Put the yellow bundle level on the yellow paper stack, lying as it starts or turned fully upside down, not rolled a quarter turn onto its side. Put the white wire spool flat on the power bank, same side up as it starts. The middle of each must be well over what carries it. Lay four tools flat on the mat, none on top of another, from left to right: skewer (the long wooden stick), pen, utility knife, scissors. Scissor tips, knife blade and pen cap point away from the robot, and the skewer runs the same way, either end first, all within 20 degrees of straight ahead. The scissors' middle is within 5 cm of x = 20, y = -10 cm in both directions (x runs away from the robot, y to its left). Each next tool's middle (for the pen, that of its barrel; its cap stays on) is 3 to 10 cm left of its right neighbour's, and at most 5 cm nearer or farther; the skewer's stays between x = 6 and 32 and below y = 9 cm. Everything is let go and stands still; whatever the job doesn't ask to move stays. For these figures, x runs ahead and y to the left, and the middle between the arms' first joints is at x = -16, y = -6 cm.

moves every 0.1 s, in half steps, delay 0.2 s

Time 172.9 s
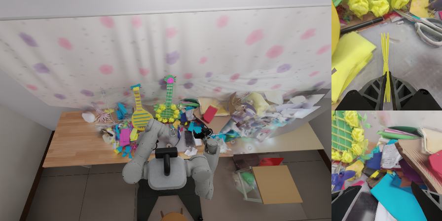C561 R569806369476557579595497532083e566795245 L472840365540577550583494444007e480718333

L489500513502522504494
L484500514504514504494
L484502514502518504494
L484500514502512502494
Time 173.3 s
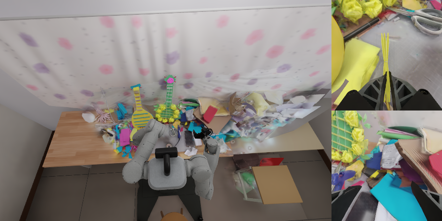C561 R569806369476557579595497532083e566795245 L469840368544578544572498431007e479721334

L487500513502506500494
L487502511500506500494e506520501
L484502514e510522499
L487504511
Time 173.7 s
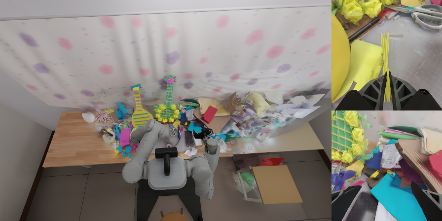C561 R569806369476557579595497532083e566795245 L465839371546578542568499426007e478723334

L489504509
L487502511
L489502511
L491502509e502514500
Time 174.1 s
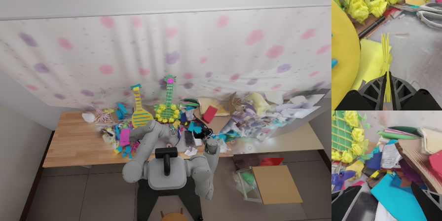C561 R569806369476557579595497532083e566795245 L462840373546579541567500426007e478726335

L493502507e506514499
L493506505
L495504506
L493504505
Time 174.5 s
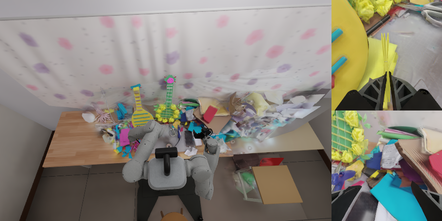C561 R569806369476557579595497532083e566795245 L460840375546579541567500426007e478727335

L495504506
L498502504
L500504502
L500508500
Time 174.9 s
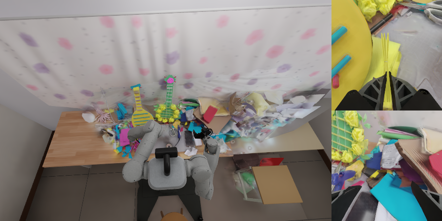C561 R569806369476557579595497532083e566795245 L459841376546579541567500426007e477728336

L500510500
L500510502
L500510502
L500510500
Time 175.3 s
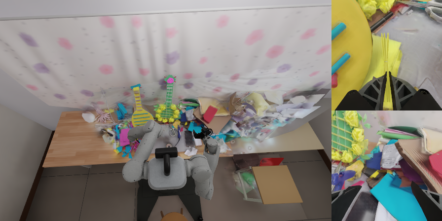C561 R569806369476557579595497532083e566795245 L459843376546579541567500426007e476730336

L500510500
L500506502
hold
hold
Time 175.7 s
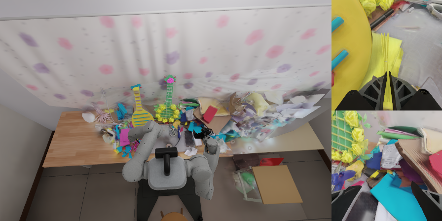C561 R569806369476557579595497532083e566795245 L459844376546579541567500426007e476731336

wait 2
L500500500500502500518
L500500500500502500518
L500500500500500500514
hold
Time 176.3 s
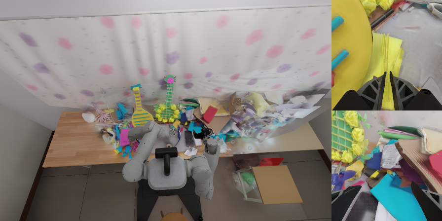C561 R569806369476557579595497532083e566795245 L458844376546579541566500425022e475731336

hold
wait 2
L496490496
L491480491
L487474491
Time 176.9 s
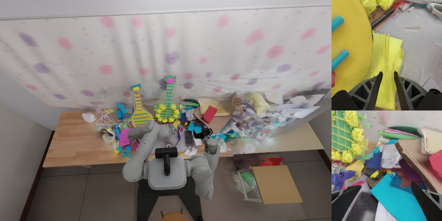C561 R569806369476557579595497532083e566795245 L458844376546579541566500425023e475730336

L491480493
L487482494
L483480492
L479476492500496502500
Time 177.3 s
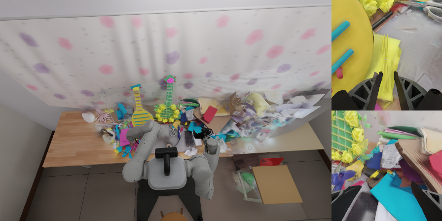C561 R569806369476557579595497532083e566795245 L457840374547579541566499425023e475728336

L479476492e504490496
L487480494e506496497
L483486494500498500500
L479486494500494500500
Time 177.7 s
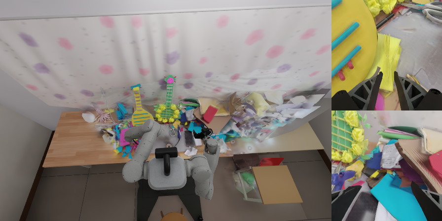C561 R569806369476557579595497532083e566795245 L453836372545579541568500426023e475725336

L470484495502492500500
L473484493502494500500
L473484493500492500500
L472484495500492500500
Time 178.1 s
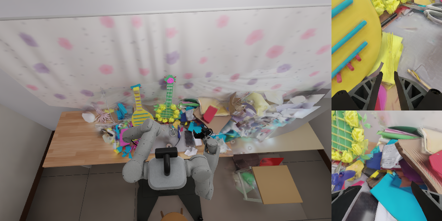C561 R569806369476557579595497532083e566795245 L449833370544579543570500429023e473724337

L474486495500494500500
L474486495500494502500e498498500
L474486495500492502500e498500500
L473486493500492500500
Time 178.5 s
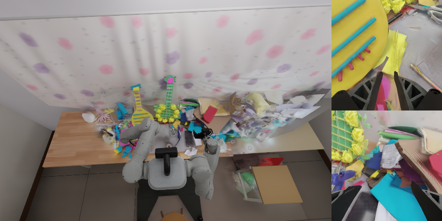C561 R569806369476557579595497532083e566795245 L444830369542579545574500433023e471722337

L473486493500494500500
L468484495502492500500
L473486493500492500500
L471486493500492500500
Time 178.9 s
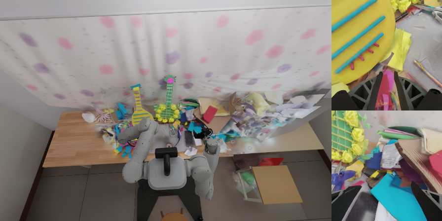C561 R569806369476557579595497532083e566795245 L439828368540579547577500436023e469721338

L480490496
L480490496500494500500
L478488496500494500500
L471486493500492500500
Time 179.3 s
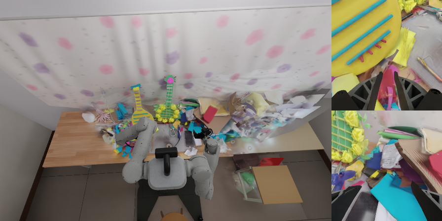C561 R569806369476557579595497532083e566795245 L435826367538579549580500439023e466719338

L471486493500492500500
L471486493500492502500e492496501
L473484493500492502500e492496501
L473486493500492500500
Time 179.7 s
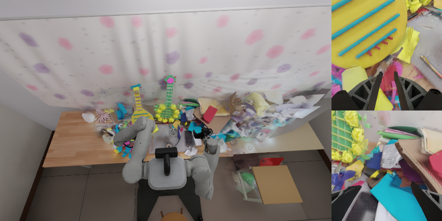C561 R569806369476557579595497532083e566795245 L429823366535579551583500444023e463718338

L482490496
L480490496500496500500
L477488493500494500500
L471486493500492500500
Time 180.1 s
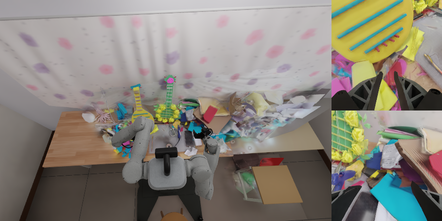C561 R569806369476557579595497532083e566795245 L425821365533579552585500447023e461717338

L471486493500492500500
L471486493500492500500
L473486493500492500500
L473486493500492500500
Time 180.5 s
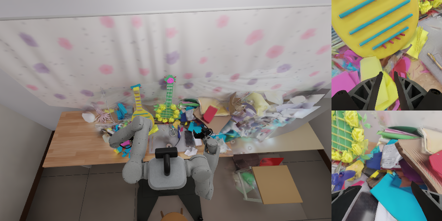C561 R569806369476557579595497532083e566795245 L420819363530579554587500451023e458715338

L481490494
L481490494500494500500
L477488493500494500500
L475486493500492500500
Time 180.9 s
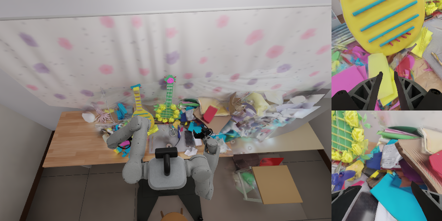C561 R569806369476557579595497532083e566795245 L416817362528579555589500455023e456714338

L477488493500492500500
L479488494
L479490494500496500500
L480490496500494502500
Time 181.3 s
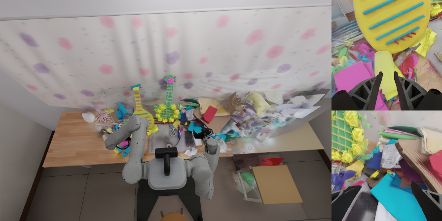C561 R569806369476557579595497532083e566795245 L411814361526579556591499459023e453713338

L484490498e500502500
L486492496500496500500
L488496497
L488496497500496500500
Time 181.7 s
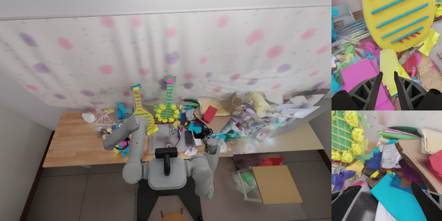C561 R569806369476557579595497532083e566795245 L408813360523579557593500462023e452712338

L488494499
L490494499
L490494499500498500500
L490494499
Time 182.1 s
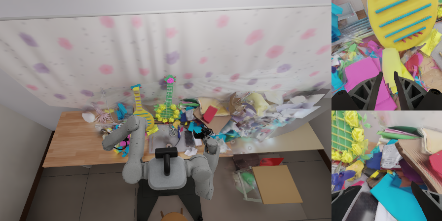C561 R569806369476557579595497532083e566795245 L406812359522579557593500464023e451712338

L490494499502498500500
L490494499
L490494499500496500500
L488494497
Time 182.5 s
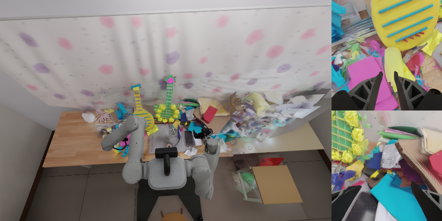C561 R569806369476557579595497532083e566795245 L404811359522579558594500465023e450711338

L490494497
L490494497500498500500
L490494499
L494496499
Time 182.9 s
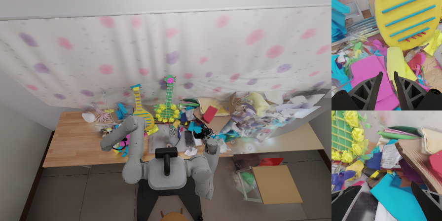C561 R569806369476557579595497532083e566795245 L403810358521579558594500467023e449711338

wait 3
R494498503500498500500e502500502
R472494513502492500500e509502511
R441488524504484502500e518504522
R412482533506474503500e527506533
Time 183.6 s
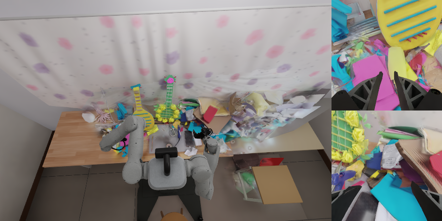C561 R567805370474556578594497534083e567795246 L402810358520579558594500467023e449711338

R388480534508468503500e533506544
R366480528508462503500e539504553
R353484516504456498500e544500561
R347490503502452496500e549496570
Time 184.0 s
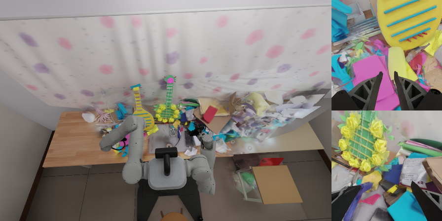C561 R545802376456552573585497553083e573796254 L402810358520579558594500467023e449711338

R347500485501452494500e553490570
R357518466499452490500e553482568
R373534448496452485500e553476568
R394550436494454481500e553470566
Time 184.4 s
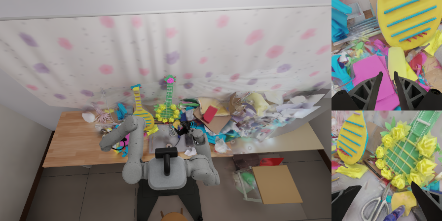C561 R514802373437554555562493578083e583794268 L402810358520579558594500467023e449711338

R420566427492458477500e552464562
R446578422489462475500e548460558
R474586421487466474500e545456551
R500588424487472474500e542454543
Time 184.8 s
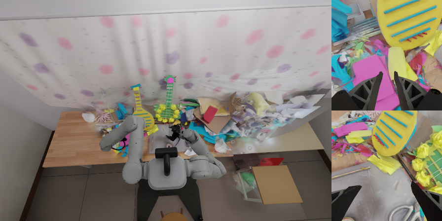C561 R497814359432567531534491593083e594787280 L402810358520579558594500467023e449711338

R520586430487478474500e538456534
R531578437487482474500e531458530
R538568448488486477500e526462523
R539554458490490481500e522468517
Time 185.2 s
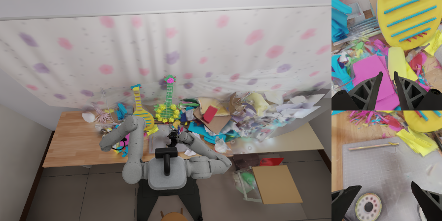C561 R500831344442580513517496598083e601778287 L402810358520579558594500467023e449711338

R534540469493494487500e517476510
R522524482497498492500e510486505
R509510493e504494502
hold
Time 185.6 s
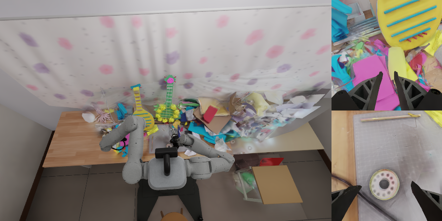C561 R506840337450586506512500599083e605773290 L402810358520579558594500467023e449711338

hold
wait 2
R496508502500500500492
R492516501500500500492
R490520501500500500495
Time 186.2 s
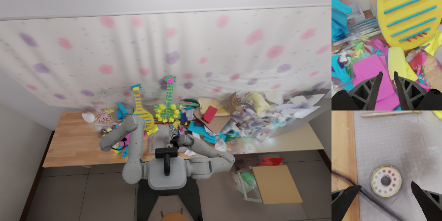C561 R506841337450587506512500599080e605773290 L402810358520579558594500467023e449711338

R492518501
R494514501
R496508502
R496508502
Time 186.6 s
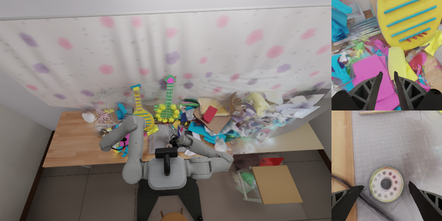C561 R504844337450587506512500599075e603775290 L402810358520579558594500467023e449711338

R496508504
R496510502
R496510502
R496510502
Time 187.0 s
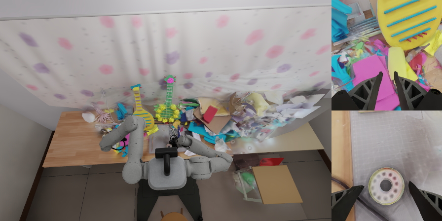C561 R504845337450587506512500599075e602776291 L402810358520579558594500467023e449711338

R498506502
R498502500
hold
hold
